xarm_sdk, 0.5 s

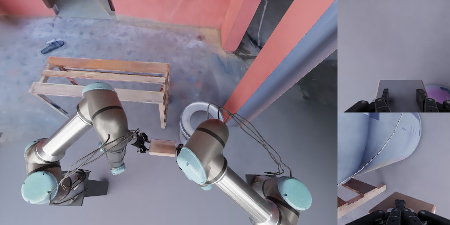R 253 -68 255, 57 21 -80, -82 5 -57, 1. L 272 139 247, -3 -46 -89, 100 -7 -1, 49. Camera 2 -10 1339, 44 1 -90, 2 -100 0
right.set_servo_cartesian([253.0, -68.0, 254.8, -144.5, 11.6, -85.5])
right.set_gripper_position(5)
left.set_servo_cartesian([272.4, 138.6, 246.9, -179.7, 27.2, 86.4])
left.set_gripper_position(473)

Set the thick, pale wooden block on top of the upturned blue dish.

right.set_servo_cartesian([256.4, -70.2, 292.5, -144.5, 12.3, -85.2])
right.set_gripper_position(3)
left.set_servo_cartesian([276.4, 127.5, 286.6, -179.9, 28.0, 86.1])
left.set_gripper_position(476)
